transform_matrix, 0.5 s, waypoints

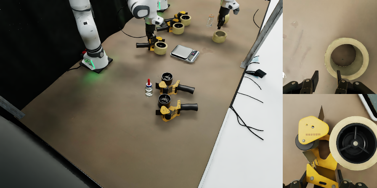R 270 -178 85, -1 -1 -100, 83 -56 0, 59. L 683 265 97, -1 0 -100, 34 -94 0, 40. Camera 851 -1134 867, -37 48 -80, 84 54 -6
right matrix: 0.558 0.830 -0.010 0.270 0.830 -0.558 -0.011 -0.178 -0.014 -0.002 -1.000 0.085; gripper: 0.059
left matrix: 0.941 0.339 -0.008 0.683 0.339 -0.941 -0.001 0.265 -0.008 -0.002 -1.000 0.097; gripper: 0.040

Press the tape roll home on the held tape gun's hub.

right matrix: 0.555 0.832 -0.006 0.272 0.832 -0.555 -0.001 -0.305 -0.004 -0.005 -1.000 0.086; gripper: 0.019
left matrix: 0.934 0.356 -0.008 0.700 0.356 -0.934 0.000 0.276 -0.008 -0.003 -1.000 0.096; gripper: 0.041
